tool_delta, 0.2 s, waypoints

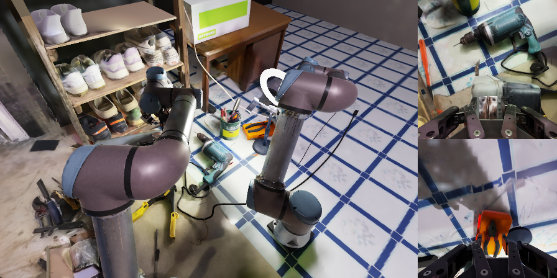R 395 828 1017, -42 89 -18, 40 0 -92, 42. L -209 750 766, -3 100 -1, 26 0 -96, 52. Camera 961, 0 72 69, 100 0 0

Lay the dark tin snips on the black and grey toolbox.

R500500500 L497499466500500499469
